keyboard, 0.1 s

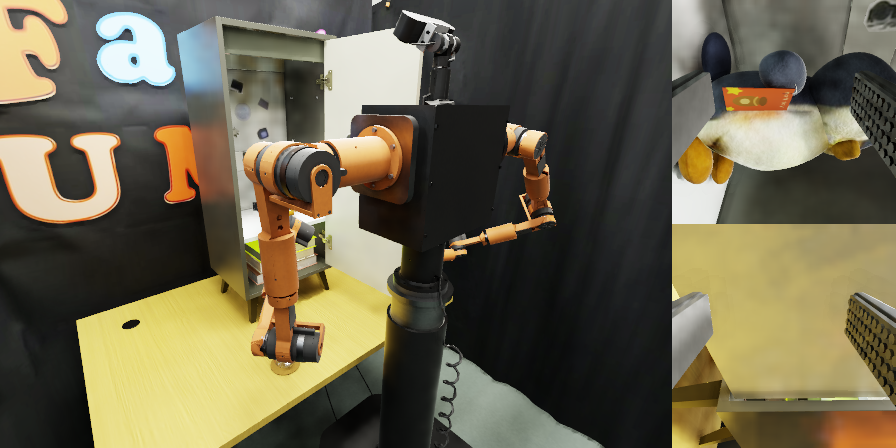R 162 537 1066, -97 0 -23, 0 -100 0, 65. L -249 312 1114, -33 7 94, -3 -100 7, 66. Camera 739, 0 34 94, 100 0 0

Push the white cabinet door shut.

R> a6 s7 z2 L> d3 f1 s2 i2 e1 z2
